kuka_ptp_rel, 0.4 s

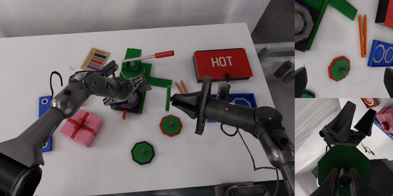R joints 6 65 -39 85 60 22, 250 -99 290, 44 87 -24, -64 11 -76, 12. L joints -32 96 -74 -32 46 -27, 334 15 179, 23 -54 -81, 17 -80 58, 92. Camera -3 0 860, 42 -3 -91, -7 -100 0

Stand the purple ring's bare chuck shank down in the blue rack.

R: GRIP(1.9)
L: PTP_REL {A1 2.67, A2 -4.05, A3 4.31, A4 -16.64, A5 2.73, A6 1.44}
L: GRIP(92.4)
